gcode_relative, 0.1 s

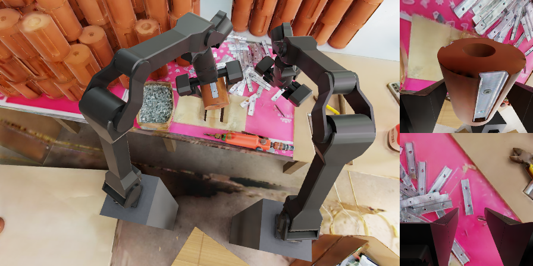R 430 -174 57, 26 -22 -94, -64 -77 0, 40. L 336 43 109, 7 -23 -97, 32 -92 24, 74. Camera -68 4 678, 42 8 -91, 20 -98 0

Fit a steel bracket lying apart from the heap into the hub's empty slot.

T1 G91 G1 X1.3 Y-0.5 Z-1.1 A-0.4 B0.2 C1.6 S39.6
T2 G91 G1 X0.0 Y0.0 Z0.0 A0.0 B0.0 C0.0 S33.9
